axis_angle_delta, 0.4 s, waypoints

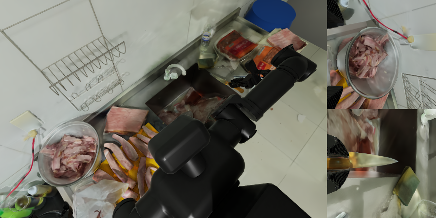R 179 -684 92, 63 5 -77, 7 -100 0, 22. L 270 441 298, 75 -32 -58, -38 -92 2, 105. Camera 7 115 1033, 33 -31 -89, -69 -72 0

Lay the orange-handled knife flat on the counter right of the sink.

right position: -0.6 -8.1 -1.6; rotation: 0.30 -0.43 -0.85 13.2; gripper: 0.0
